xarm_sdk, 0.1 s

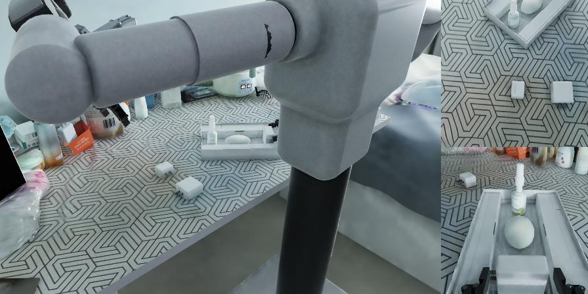R 257 -165 48, 61 73 -32, 77 -64 0, 70. L 360 302 224, 3 -39 -92, -100 -8 0, 70. Camera -370 643 613, 63 -58 -52, -68 -74 0
right.set_servo_cartesian([257.0, -164.6, 47.9, 179.4, -71.6, 50.6])
right.set_gripper_position(850)
left.set_servo_cartesian([359.8, 301.9, 223.6, -180.0, -22.8, -85.4])
left.set_gripper_position(850)

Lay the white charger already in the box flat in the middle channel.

right.set_servo_cartesian([260.7, -160.8, 46.2, 179.3, -71.6, 50.6])
left.set_servo_cartesian([359.8, 302.0, 223.6, -179.9, -22.8, -85.4])
